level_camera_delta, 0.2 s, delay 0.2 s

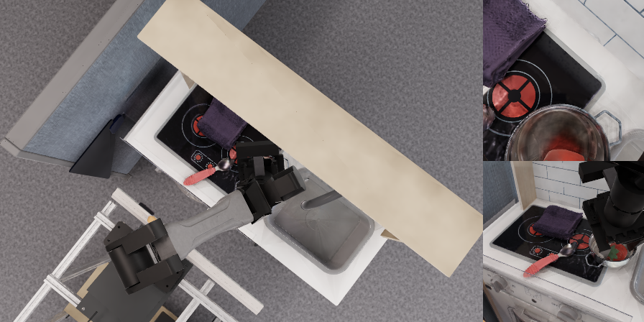R 47 1227 46, 7 89 45, 99 -11 6, 53. Camera 1251, -1 100 8, 100 1 0

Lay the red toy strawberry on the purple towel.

R500500500500500500477
